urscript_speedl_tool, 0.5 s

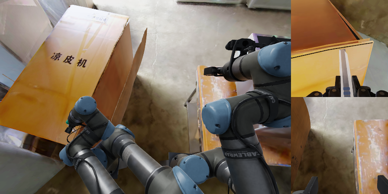R 315 531 346, 5 88 46, 100 -1 -8, 88. L -389 808 188, -53 85 -9, -26 -26 -93, 20. Camera 1052, 1 91 41, 100 -2 0

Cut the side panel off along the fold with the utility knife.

speedl(in_tool([0.000, 0.000, 0.000, 0.00, 0.00, 0.00]), a=5) # right
rq_move(0) # right
speedl(in_tool([-0.053, 0.001, -0.096, 0.00, 0.00, 0.00]), a=5) # left
rq_move(254) # left
